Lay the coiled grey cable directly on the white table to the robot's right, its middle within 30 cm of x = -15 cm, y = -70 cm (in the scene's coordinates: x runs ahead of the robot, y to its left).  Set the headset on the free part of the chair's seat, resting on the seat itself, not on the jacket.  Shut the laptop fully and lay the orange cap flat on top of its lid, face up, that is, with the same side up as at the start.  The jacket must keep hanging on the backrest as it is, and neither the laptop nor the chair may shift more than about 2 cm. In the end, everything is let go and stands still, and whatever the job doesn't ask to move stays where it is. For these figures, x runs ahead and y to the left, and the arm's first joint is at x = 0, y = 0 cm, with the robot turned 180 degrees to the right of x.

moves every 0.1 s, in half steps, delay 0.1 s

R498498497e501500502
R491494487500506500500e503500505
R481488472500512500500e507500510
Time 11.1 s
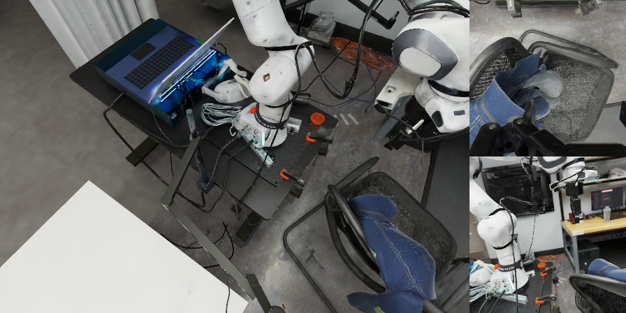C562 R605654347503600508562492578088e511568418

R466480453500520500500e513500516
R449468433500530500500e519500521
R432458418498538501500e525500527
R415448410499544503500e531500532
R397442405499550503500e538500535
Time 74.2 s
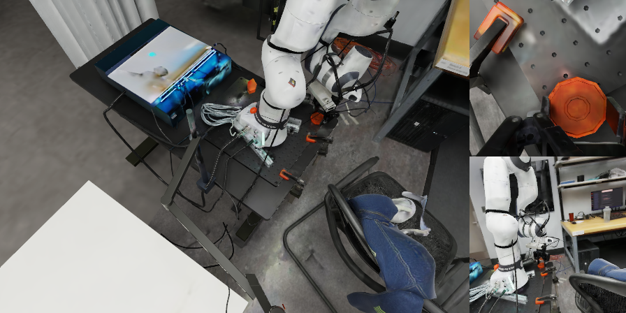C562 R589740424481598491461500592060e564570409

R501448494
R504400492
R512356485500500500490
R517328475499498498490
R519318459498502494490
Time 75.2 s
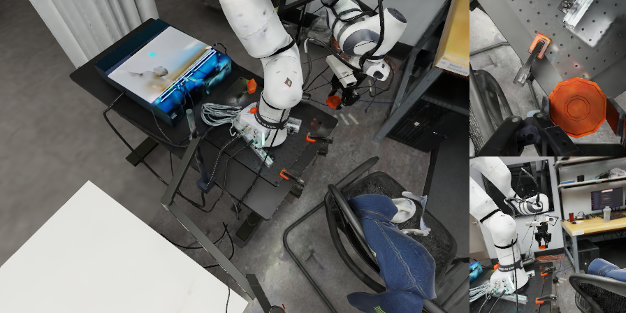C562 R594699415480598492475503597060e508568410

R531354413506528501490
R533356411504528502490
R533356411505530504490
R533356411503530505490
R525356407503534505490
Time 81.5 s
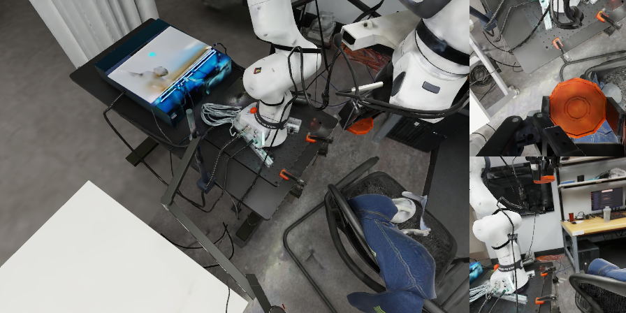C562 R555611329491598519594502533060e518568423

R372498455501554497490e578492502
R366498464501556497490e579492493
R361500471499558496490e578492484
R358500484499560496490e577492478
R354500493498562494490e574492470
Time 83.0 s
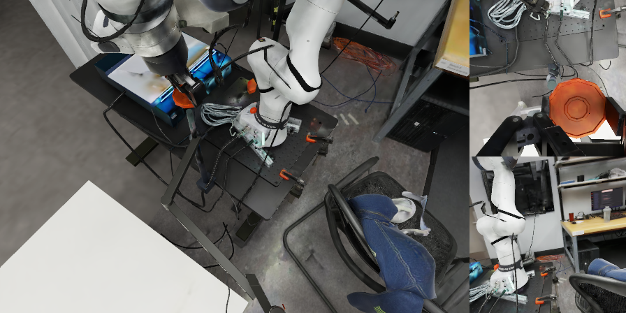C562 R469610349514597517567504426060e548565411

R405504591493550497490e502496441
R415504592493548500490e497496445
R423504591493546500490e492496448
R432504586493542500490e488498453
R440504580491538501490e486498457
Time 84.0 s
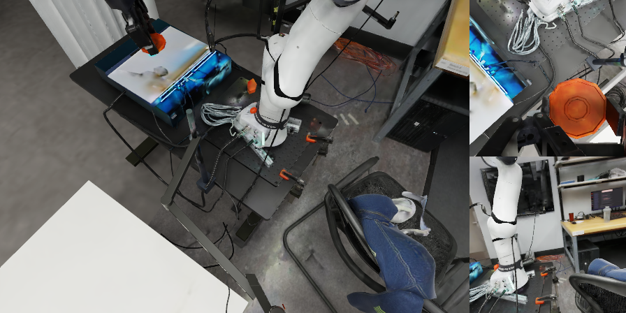C562 R447610388522597507518503402060e548565398

R476506511492510503490e487498484
R479504497492506503490e490498488
R481504489495502503490
R481504486495500503490
R483504485495500503490
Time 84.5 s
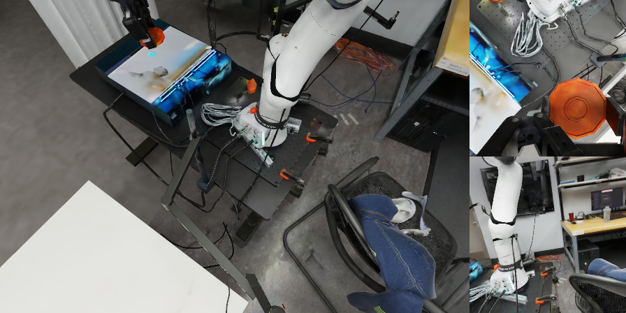C562 R446610392523597506513503401060e547565396

R481504486493500504490
R482504488492500503490
R481504489492502503490
R481504489492500503490
R482504488492500503490
R482504488492500503490
R482504488492500503490
R482504488492500503490
R482504488492500503490
R485504491
R488504493
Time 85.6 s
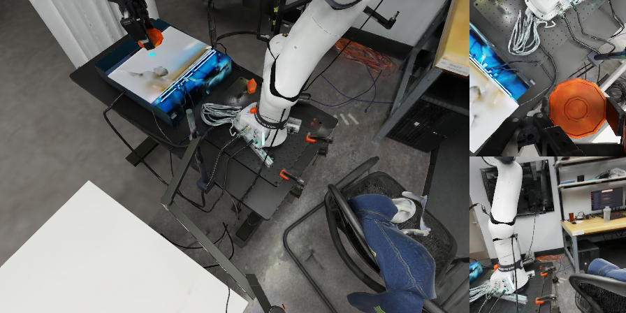C562 R445610391522597504513501401060e546565396

R492502496
R497502495
R498500497
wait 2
R494518520501504502490
R489536545501508502490
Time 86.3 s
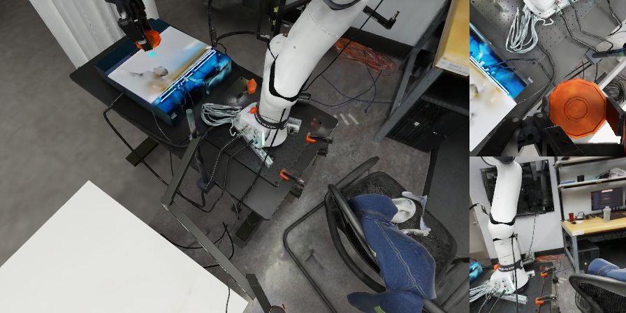C562 R444610391522598503513500401060e545565396

R486554566500512500490
R491554563500510500490e504500528
R493560569502510499490e506500534
R493562574504508499490
R493566577506510501490
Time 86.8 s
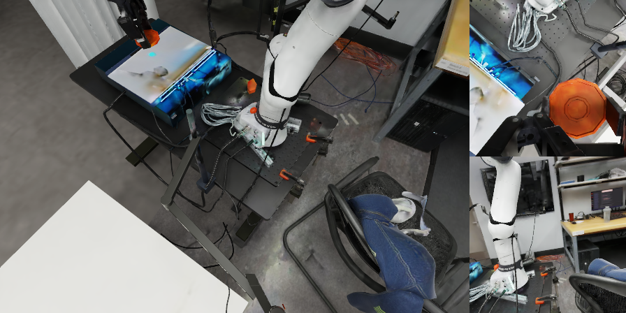C562 R441617400521598499506497400060e544564397

R497556562507508500490
R499558563507506500490
R497560569507506500490
R494566578506508498490e496500527
R497556569506506498490e496500527
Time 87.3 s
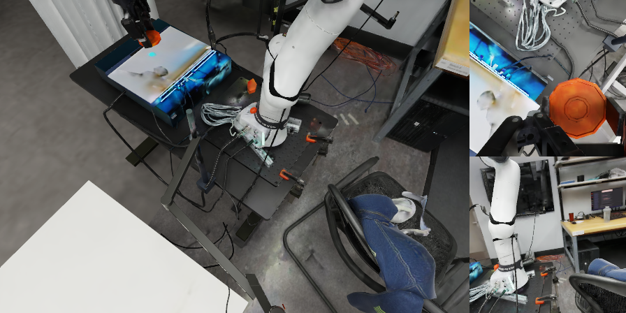C562 R438626412521598498499498400060e543564400

R496560570504506499490
R493562567504506499490
R492566572506508498490
R496556560506506498490
R496558563506506498490
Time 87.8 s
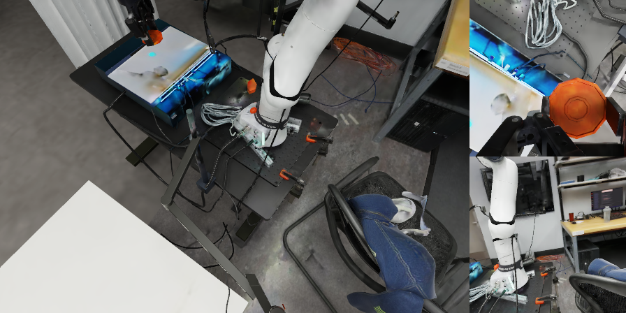C562 R435635425521598496492497400060e539564403

R495560568506506498490
R494566578506508498490
R498558566506506498490e479500523
R497560569505506497490e475500524
R495560568505506497490
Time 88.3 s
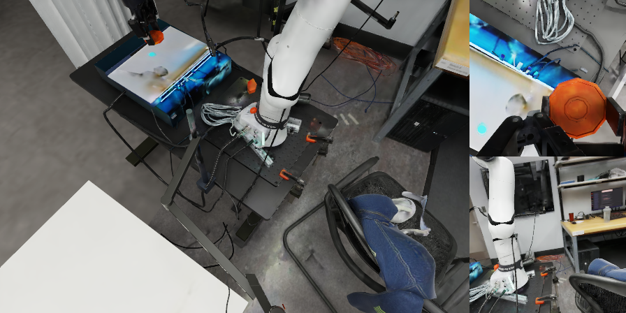C562 R433645437520598495485498401060e534563405

R491564570505506497490
R494556557505504497490
R492558558505504497490
R491558563506506498490
R488562573506508498490
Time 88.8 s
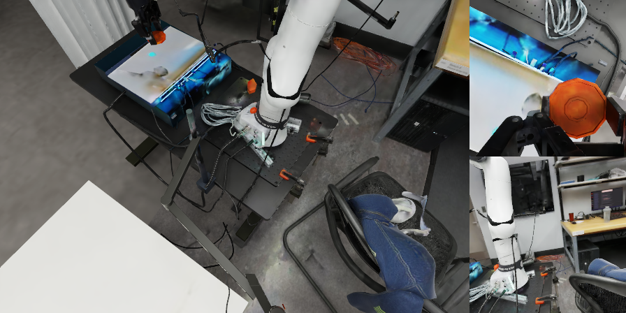C562 R431654448520598493478498402060e528564408

R493552562505506497490
R491554563504506495490
R485554565502506496490
R481558573503508498490
R482548557502506499490
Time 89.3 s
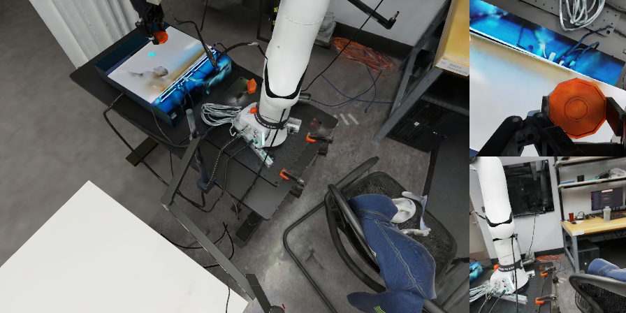C562 R430663461520598494472500404060e520565411

R482552557501508497490
R480556556499508498490
R479562562499508498490
R482554553499506498490
R484560551501506497490
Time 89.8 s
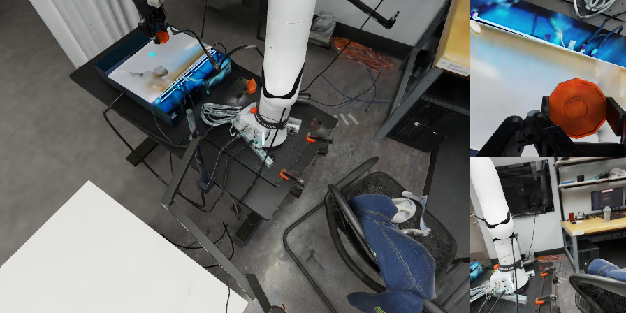C562 R427673473520598493466500406060e510568414

R482566550502506499490
R482574553500506500490e423534503
R486562540e431530497
R488568537
R488574529
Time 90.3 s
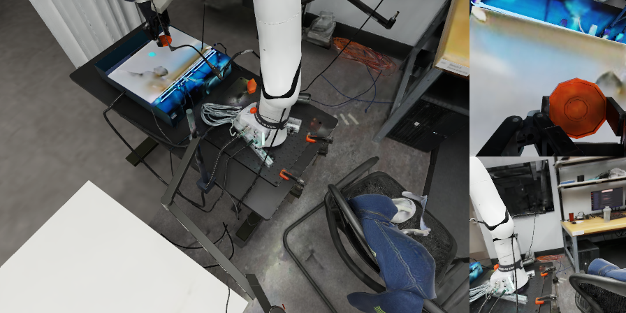C562 R426685483519598491461499408060e499572416

R488580525503498498490
R492570520
R492564517
R494554513
R495546511e460526493
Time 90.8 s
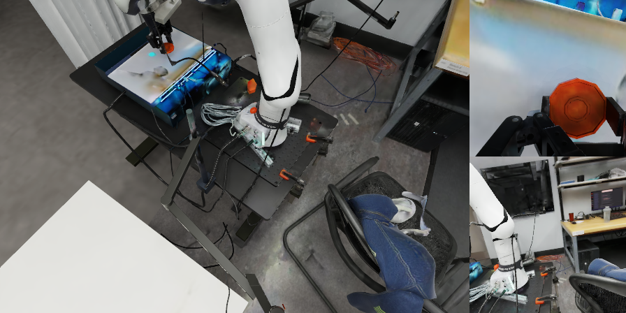C562 R426698488520598491461500408060e490578418

R496538508e465522490
R496530508
R493524504
R493520500
R493514497
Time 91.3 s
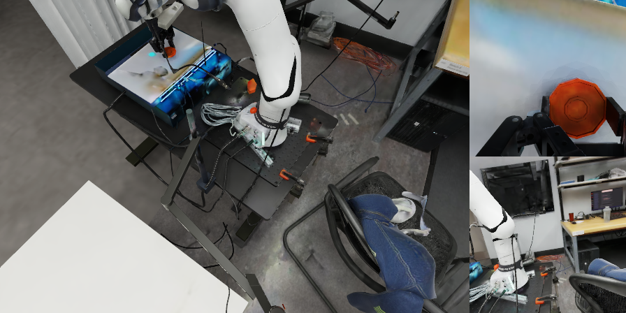C562 R426705490520598491461499408060e485581418

R492512496
R494514494
R494514494e481510482
R494510494e483508482
R494506494
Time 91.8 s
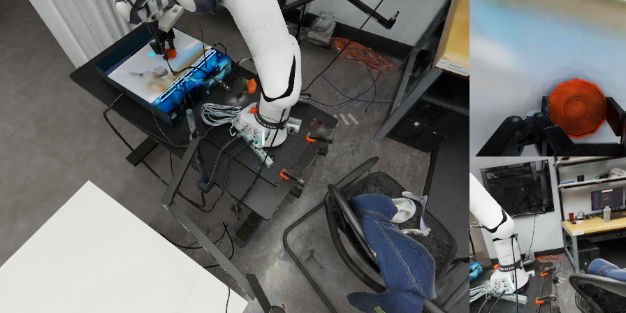C562 R426708491519598491461499408060e483583418

R493500493
R495500492
R495500492
R497500492
R497500492
R497500492
R496500491
R496500491
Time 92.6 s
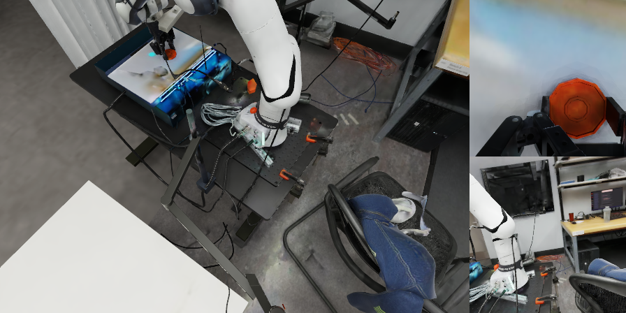C562 R426709491520598491461499408060e482583418

R496500491
R497500492
R498500494
R499500496
hold
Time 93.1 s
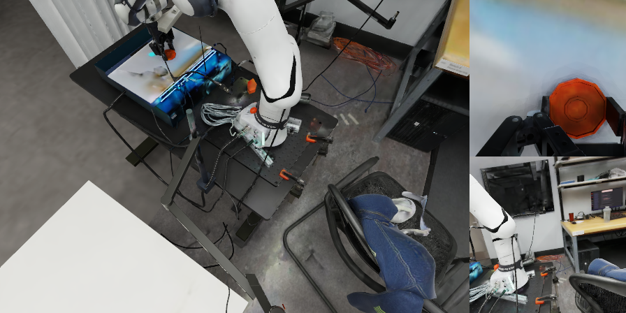C562 R425709490520598492462500408060e481583417

hold
hold
hold
hold
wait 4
R502500496500502500523
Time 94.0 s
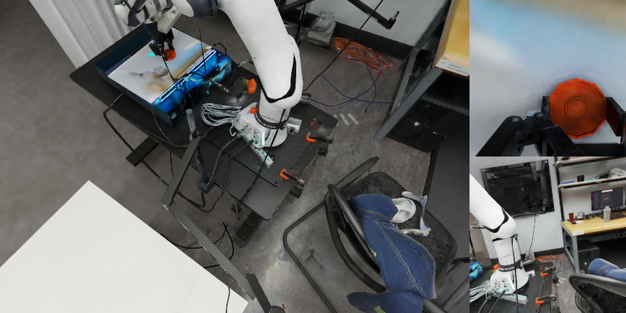C562 R425709490520598492462501407060e481584416

R502500496500502500523
R502500496500502500523
R501498497500502500516
R497496499500500500507
R497494499
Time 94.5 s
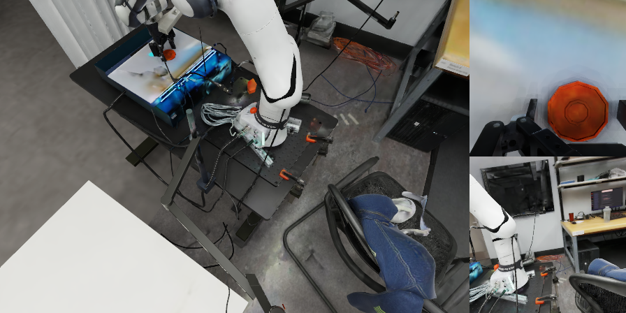C562 R426709490520598492462501407084e481583416

R497494499
R497494499
R497496499
R497494499
R497494499
R497494499
R499450498
R499406498
R518398476
R541404454499498498500
R558426438
